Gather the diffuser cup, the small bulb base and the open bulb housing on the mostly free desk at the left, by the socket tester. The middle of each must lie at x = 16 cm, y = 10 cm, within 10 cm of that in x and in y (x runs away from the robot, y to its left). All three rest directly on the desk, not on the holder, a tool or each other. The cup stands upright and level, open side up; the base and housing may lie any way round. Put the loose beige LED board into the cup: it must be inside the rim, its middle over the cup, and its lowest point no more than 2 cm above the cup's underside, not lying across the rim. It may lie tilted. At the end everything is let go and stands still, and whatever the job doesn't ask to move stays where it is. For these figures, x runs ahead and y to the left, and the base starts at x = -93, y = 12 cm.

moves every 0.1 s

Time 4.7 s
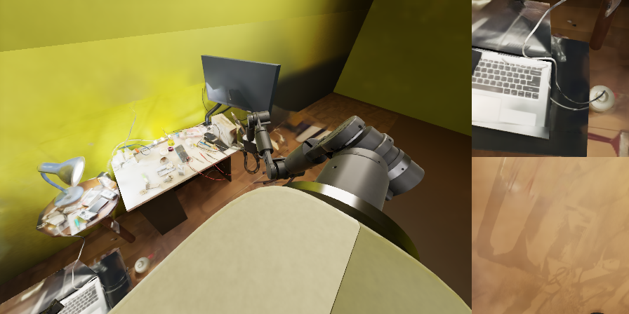C546 R526693431511598518587500450079e538624350 L329697248444568548566500576079e427640155 E451546

B519497513
B519497513
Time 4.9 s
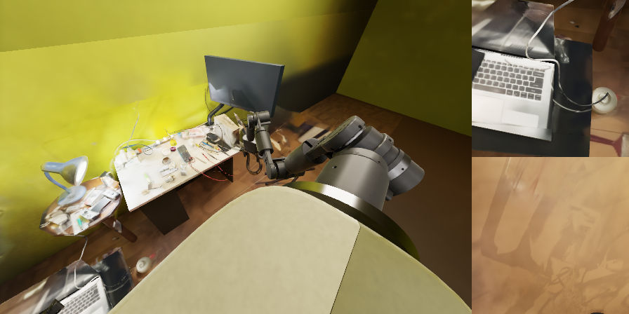C546 R531690434511598518586500449079e542621353 L332694253445568549566500575079e429637159 E451546

B519497513
B519497513
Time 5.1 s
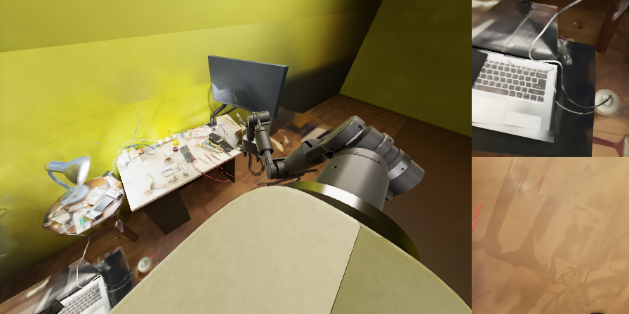C545 R530691433511598518587500450079e543622352 L334695250444568548566500576079e432637157 E451546

B519497513
B519497513
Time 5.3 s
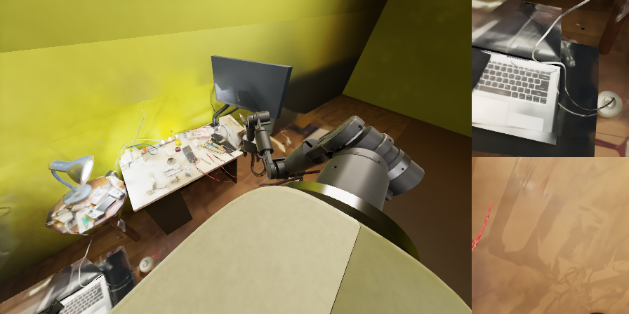C545 R526690435511598518587500450079e539620354 L329693253444568548566500575079e427636159 E451546

B519497513
B519497513
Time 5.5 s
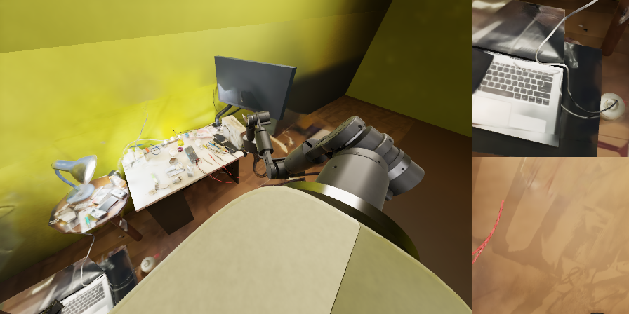C546 R528692433511598518586500450079e540622352 L330696251444568548566500575079e428638158 E451546

B519497513
B519497513
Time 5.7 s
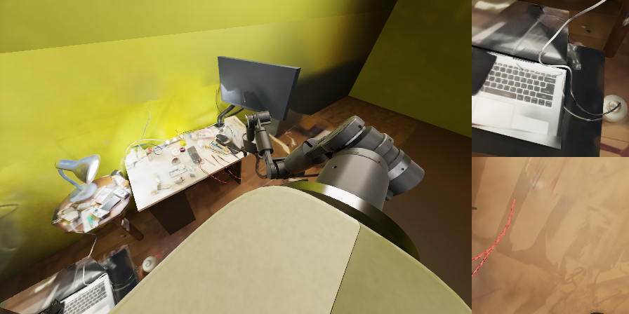C546 R525697430511598518587500450079e537627349 L328700247444568548566500575079e425643154 E451546

B519497513
B519497513
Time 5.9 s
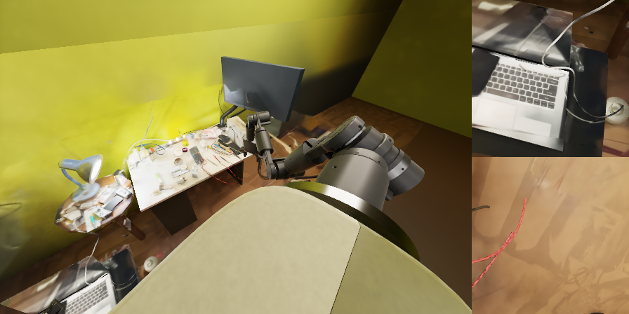C546 R524692432511598518587500451079e537622351 L329695247444568548565500576079e427638155 E451546

B519497513
B519497513
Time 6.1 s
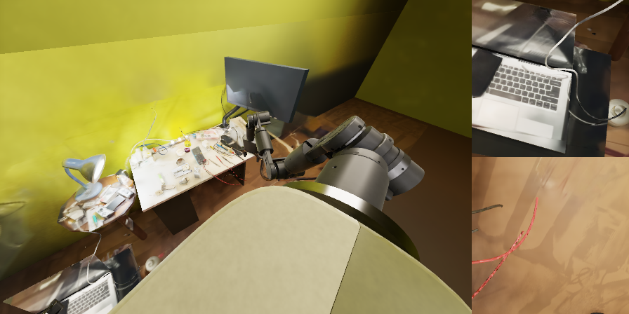C546 R528698429511598518587500450079e540628348 L331701247444568548566500575079e428644154 E451546

B519497513
B519497513
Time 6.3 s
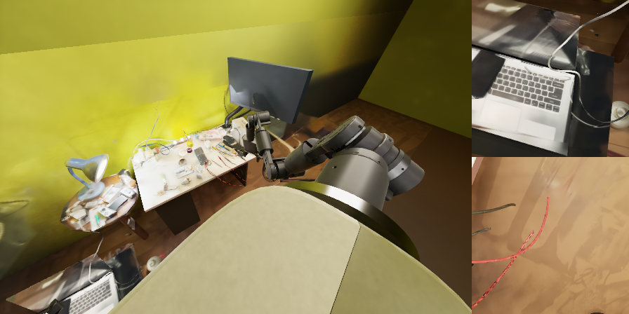C546 R525694435511598518586500449079e536625354 L327698254445568549566500575079e424641160 E451546

B519497513
B519498513
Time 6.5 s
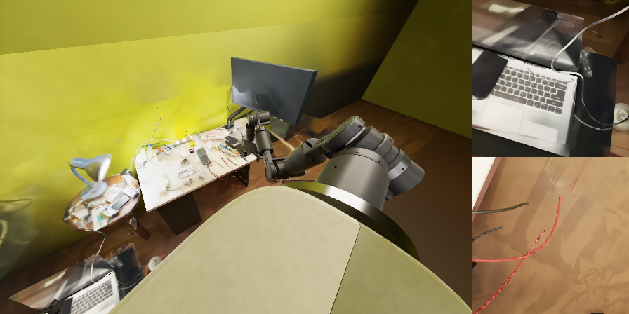C546 R529692431511598518586500449079e540622350 L331696250445568549566500575079e427638156 E451546

B519498513
B519498513
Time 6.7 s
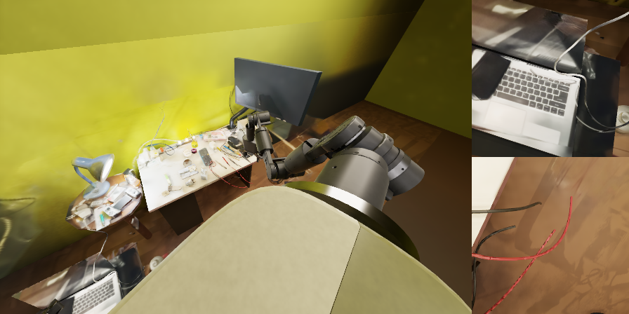C546 R530697433511598518586500449079e541628353 L331701253445568549566500575079e428644159 E451546

B519498513
B519498513
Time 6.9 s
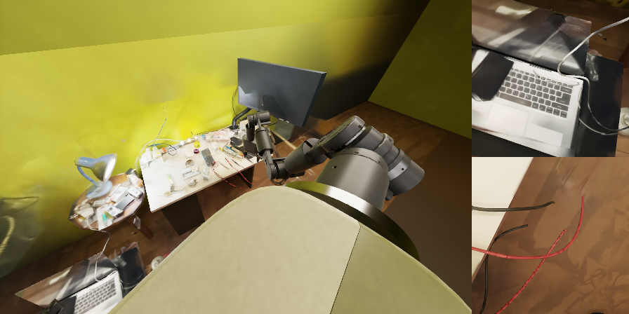C546 R528692429511598518587500450079e540622349 L330695247444568548566500575079e428638154 E451546

B519498513
B519498513
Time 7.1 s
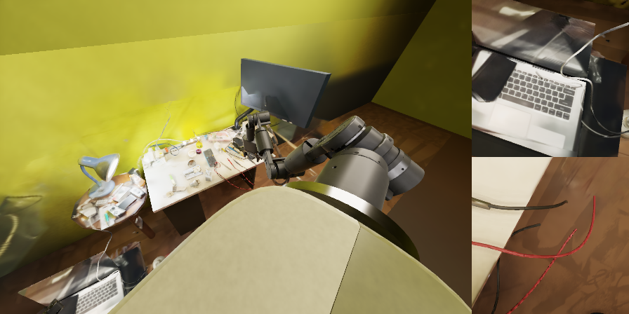C546 R527694433511598518587500450079e539624352 L331697249444568548565500576079e428640157 E451546

B519498513
B519498513
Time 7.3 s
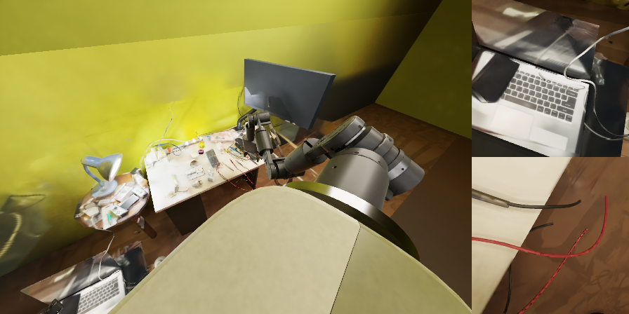C545 R526694437511598518587500451079e539625356 L331698252444568548565500576079e429641160 E451546

B519498513
B519498513
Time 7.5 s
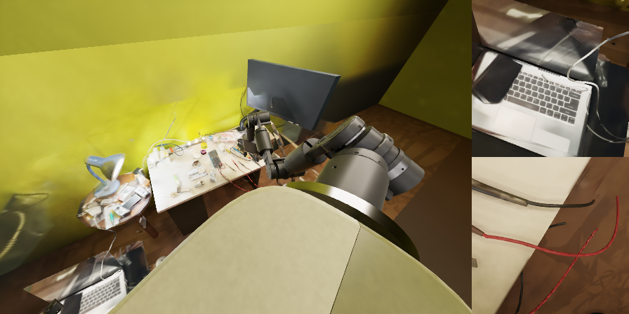C546 R524694432511598518587500450079e536624351 L327698250444568548566500575079e424640157 E451546

B519498513
B519498513
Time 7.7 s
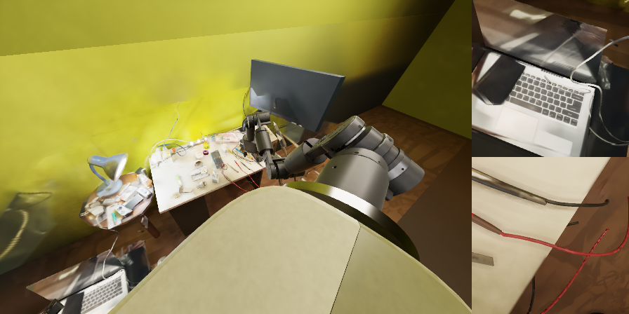C546 R525692433511598518587500451079e538622353 L329695250444568548565500576079e427638157 E451546

B519498513
B520498513
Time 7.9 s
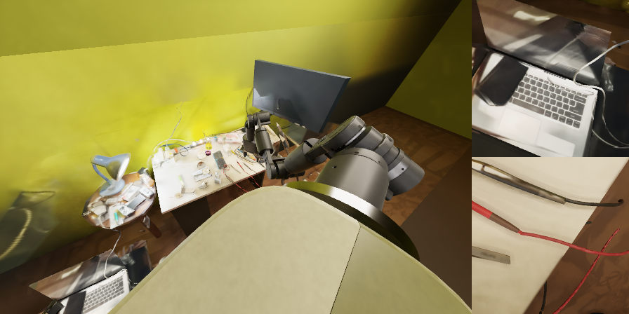C546 R524690428511598518587500451079e537620347 L329693243444568548565500576079e427636151 E451546

B520498513
B520498513
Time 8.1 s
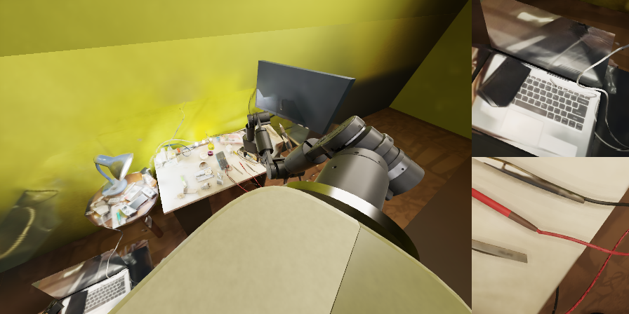C546 R526693431511598518586500450079e537623350 L328697249444568549566500575079e425639156 E451546

B519498513
B519498512
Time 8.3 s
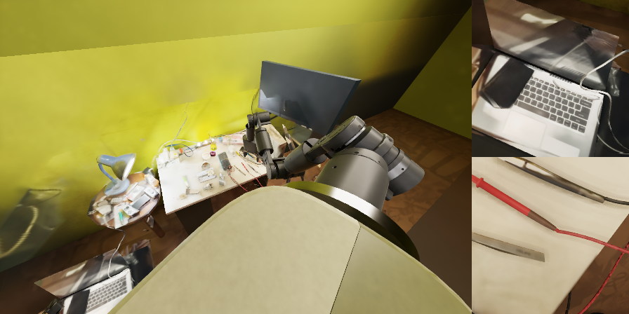C545 R526695429511598518586500449079e537625348 L327699248445568549566500575079e424641155 E451546

B519498513
B519498513
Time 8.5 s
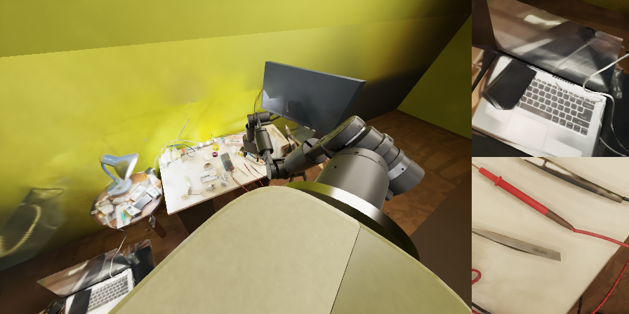C546 R524691435511598518586500449079e535621354 L325694254445568549567500575079e422637160 E451546

B519498513
B519498513
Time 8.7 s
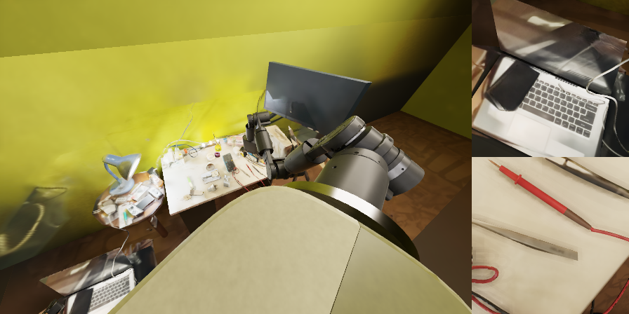C545 R525691434511598518586500449079e537622353 L327695253445568549566500575079e423637159 E451546

B519498513
B519498513
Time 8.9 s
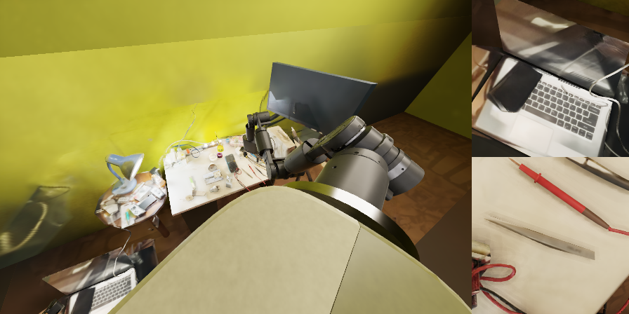C546 R528696432511598518587500451079e540626351 L332699248444568548565500576079e430642156 E451546

B519497513
B519497513
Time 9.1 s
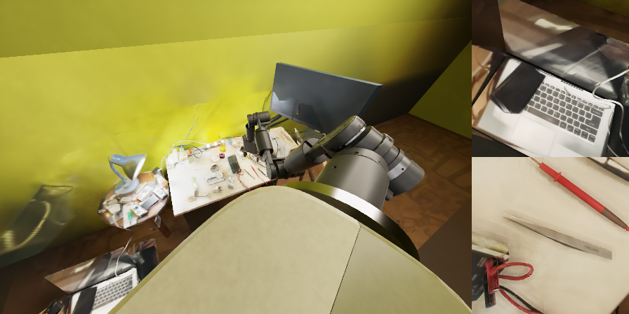C546 R524694432511598518586500449079e535624352 L325698252445568549566500575079e422640158 E451546

B519497513
B519498513
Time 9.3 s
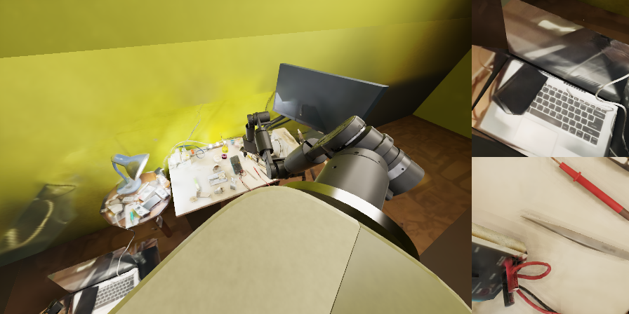C546 R529694430511598518586500450079e540625349 L331698248444568548566500575079e428640155 E451546

B519498513
B520498513
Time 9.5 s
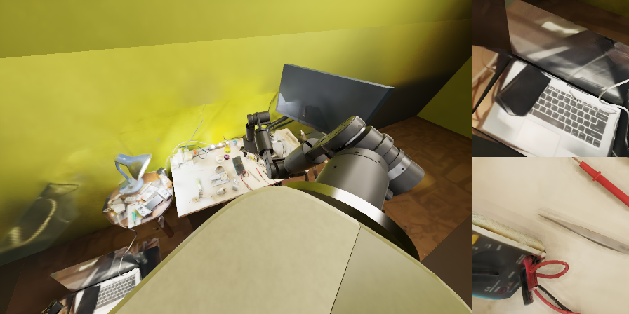C546 R524696430511598518587500450079e536627349 L327700247444568548565500576079e425643154 E451546

B520498513
B520498513
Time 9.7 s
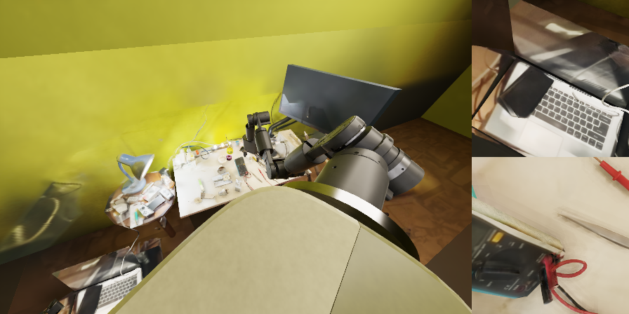C546 R524692435511598518587500450079e536623355 L327696252444568548566500576079e425639160 E451546

B519498513
B519498513
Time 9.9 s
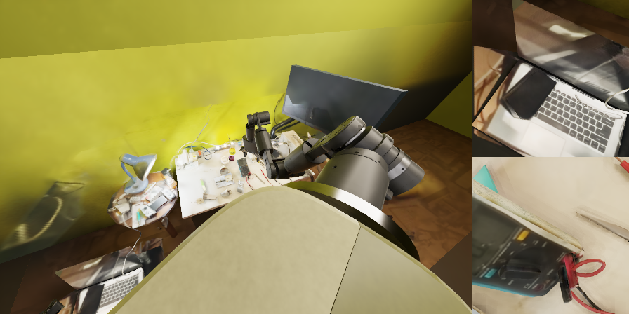C546 R526696430511598518587500450079e538626349 L328699248444568548566500575079e426642154 E451546

B519498513
B519498512
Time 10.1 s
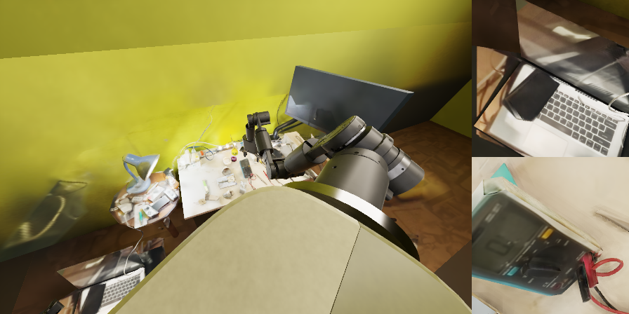C546 R526694431511598518587500450079e538624350 L329697248444568548566500575079e427640155 E451546

B519498513
B519497513
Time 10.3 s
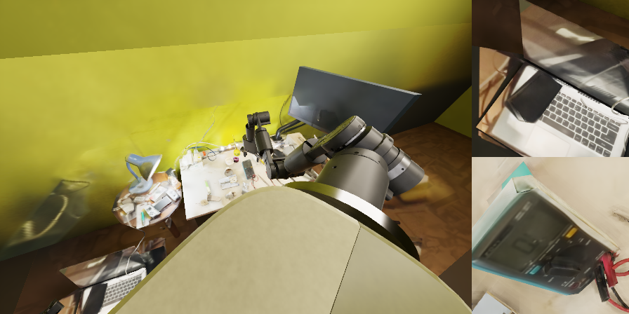C546 R525694432511598518587500450079e538624352 L329697249444568548566500575079e427640157 E451546

B519497513
B519497513
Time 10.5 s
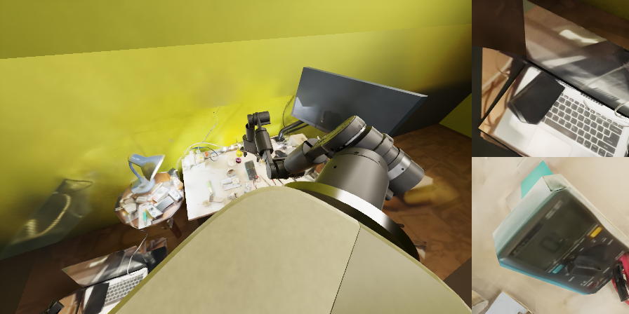C546 R524698433511598518586500449079e535628352 L326702252445568549566500575079e422644158 E451546

B519498513
B519498513
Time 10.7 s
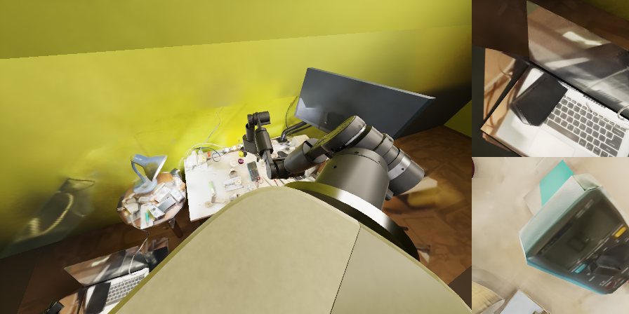C546 R529693432511598518586500450079e541624351 L332697250444568549566500575079e429640157 E451546

B519498513
B520498513
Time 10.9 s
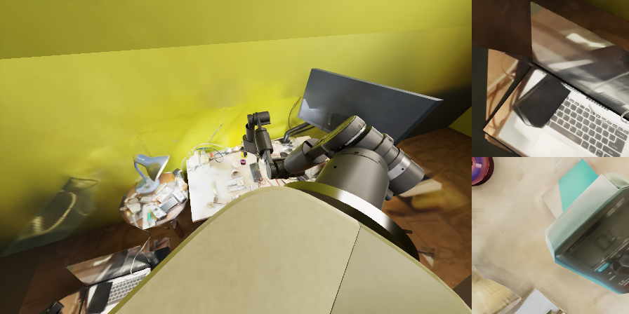C546 R525695432511598518587500450079e538625351 L329698249444568548566500576079e427641156 E451546

B520498513
B520498513
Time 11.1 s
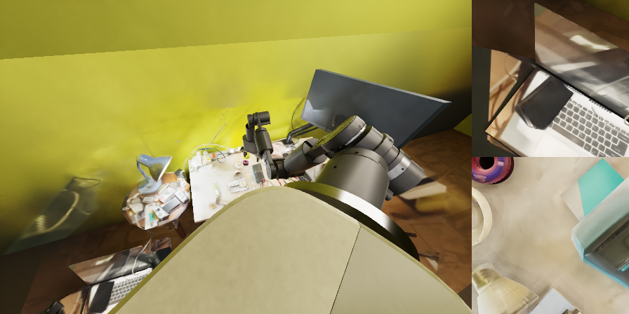C546 R531695434511598518587500450079e543626354 L334699252444568548566500575079e431641159 E451546

B519498513
B519497513
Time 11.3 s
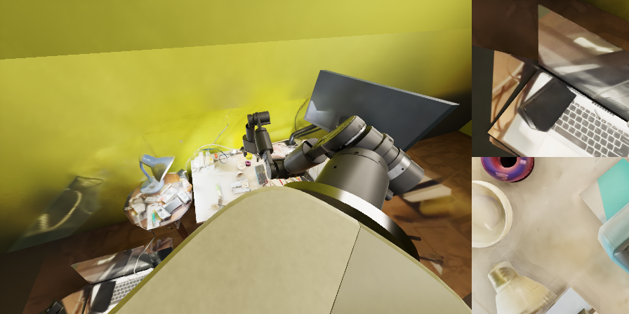C546 R529694430511598518587500450079e541624349 L332698247444568548566500575079e429640155 E451546

B519497513
B519497513
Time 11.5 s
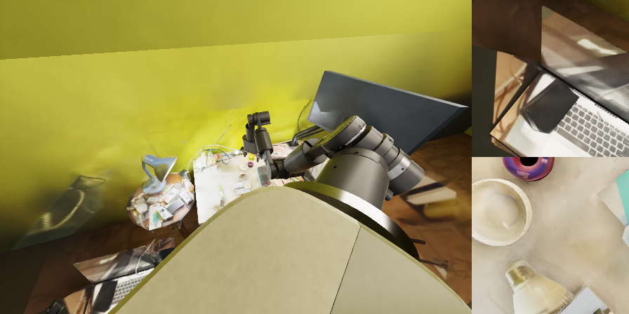C546 R527693432511598518587500450079e539623352 L329697250444568548566500575079e427639157 E451546

B519498513
B519498513
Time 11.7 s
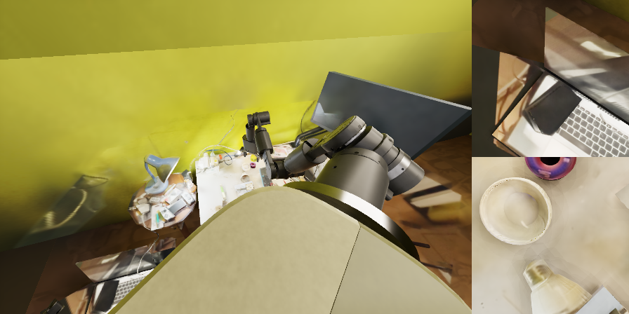C545 R524687433511598518586500449079e535618352 L325691253445568549567500575079e421634159 E451546

B514499510
B509499506
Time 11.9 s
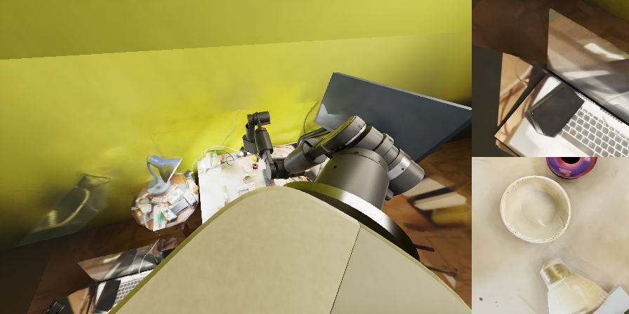C545 R524687433511598518586500449079e535618352 L325691253445568549567500574079e421634159 E451546

B505499504
hold
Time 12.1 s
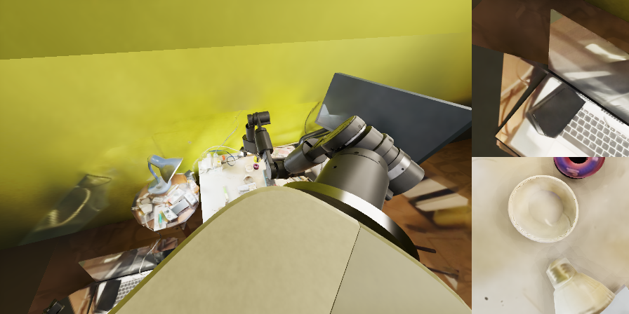C546 R526694431511598518587500450079e538624350 L329697249444568548566500575079e426640156 E451546

hold
hold
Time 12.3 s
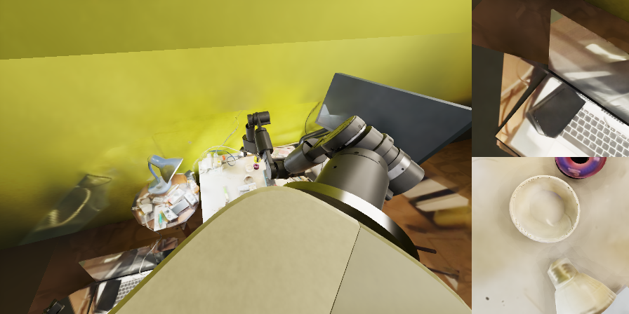C546 R531689432511598518587500450079e544620351 L335693249444568548565500576079e433636156 E451546

hold
R496512497
R492525493
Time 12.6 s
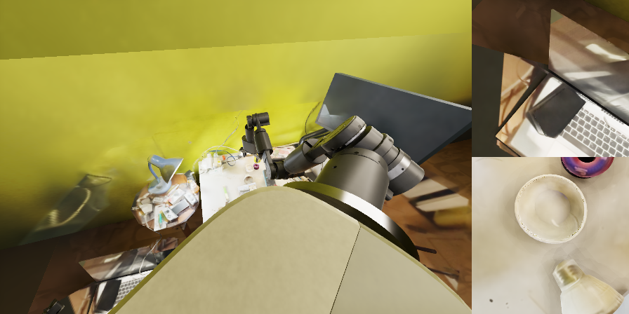C546 R530692431511598519587500450079e544620350 L335693249444568548565500576079e433636156 E451546

R491533492499499501500
R492536495
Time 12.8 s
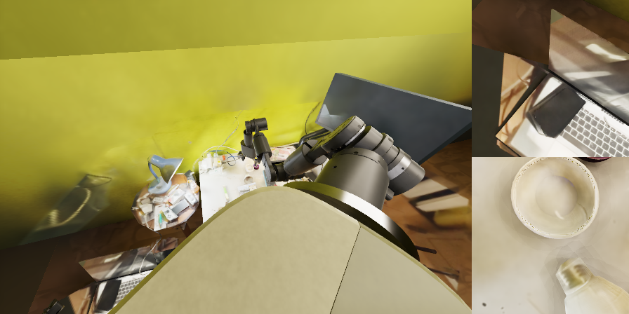C546 R528700430510598518587500451079e543621349 L335693249444568548565500576079e433636156 E451546

R497532499
R500527502
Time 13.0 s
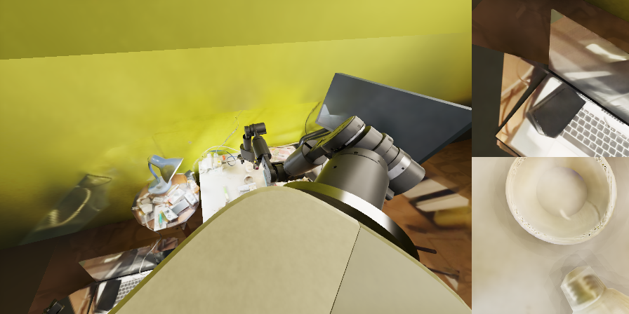C546 R528706430510598518587500451079e543621348 L335693249444568548565500576079e433636156 E451546

R501520503
R501515503
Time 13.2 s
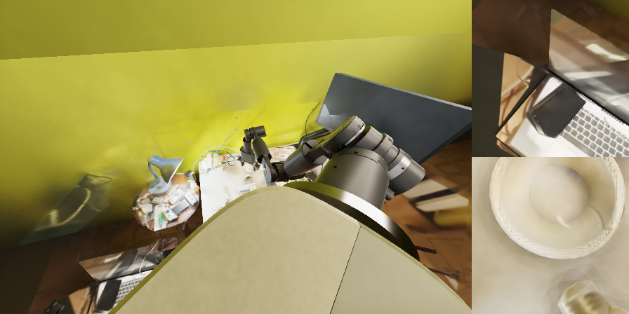C546 R528711430510598518587500451079e544621349 L335693249444568548565500576079e433636156 E451546

R501507502
hold
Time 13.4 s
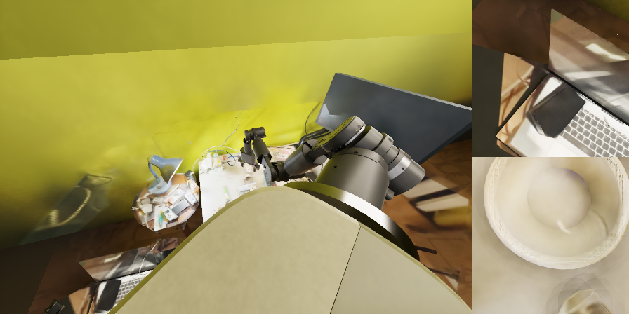C546 R528712430510598517587500451079e544621349 L335693249444568548565500576079e433636156 E451546

hold
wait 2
R500500500500500500470
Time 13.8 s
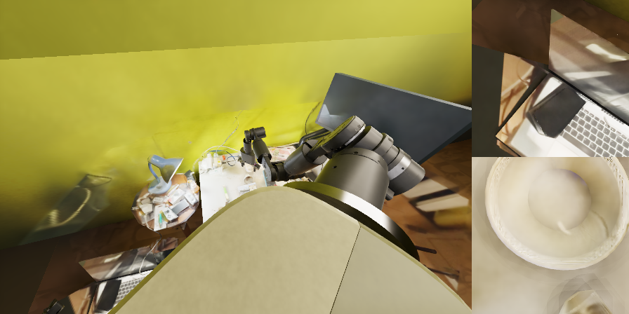C546 R528712430510598518587500451075e544621349 L335693249444568548565500576079e433636156 E451546

R500500500500501500470
R500499500500500500478
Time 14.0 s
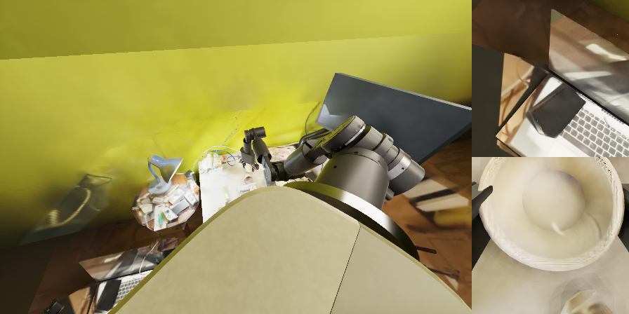C546 R528712430510598518587500451057e544621349 L335693249444568548565500576079e433636156 E451546

R499499500500500500493
R500489500500500500493
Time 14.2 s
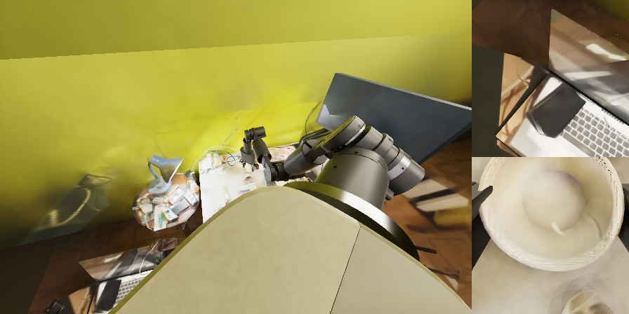C546 R528711430510598518587500451057e544621349 L335693249444568548565500576079e433636156 E451546

R500478499500500500493
R496461495500496500490
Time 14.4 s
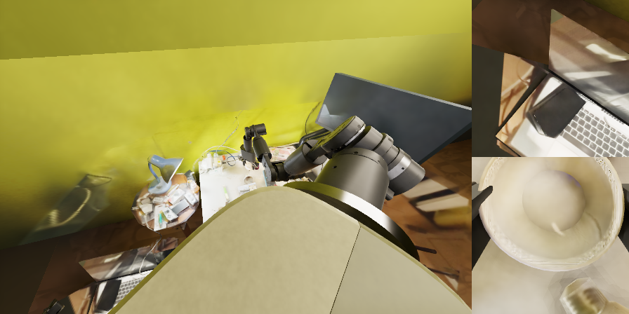C546 R528705430510598518588500452057e544621349 L335693249444568548565500576079e433636156 E451546

R493449490499492500490
R481462472499488501490
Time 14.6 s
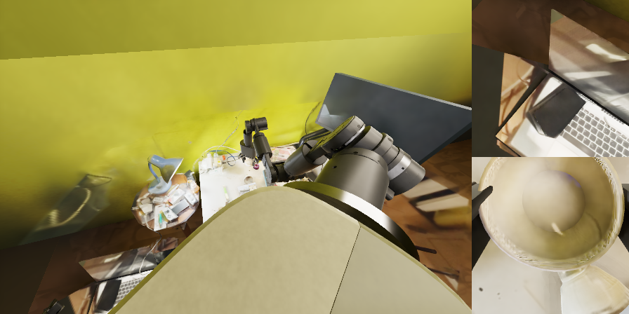C546 R526694427508598519591500458057e544622347 L335693249444568548565500576079e433636156 E451546

R471480457499485501490
R466499448499482500490
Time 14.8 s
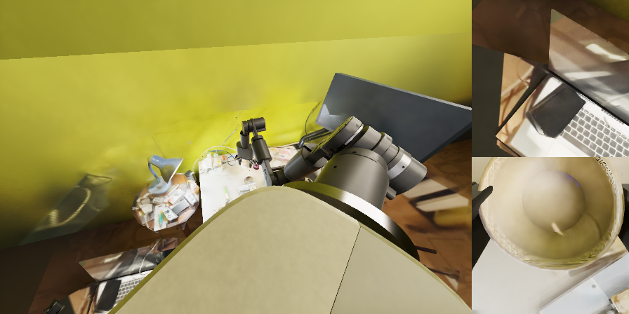C546 R519691418506598519595500470057e544625341 L335693249444568548565500576079e433636156 E451546

R465506450500480500490
R460509455499479500490
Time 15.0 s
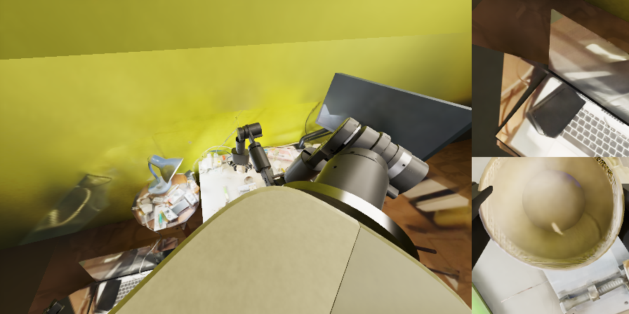C546 R511693407503598519599500485057e544628334 L335693249444568548565500576079e433636156 E451546

R454509462499479500490
R447508473500480500490
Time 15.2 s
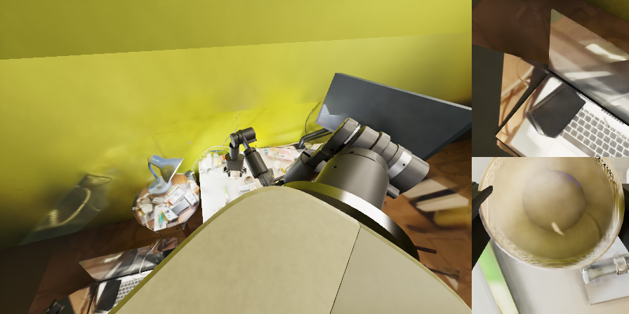C546 R501695400500598519600500501057e542628331 L335693249444568548565500576079e433636156 E451546

R443507482501480500490
R442506489501482501490
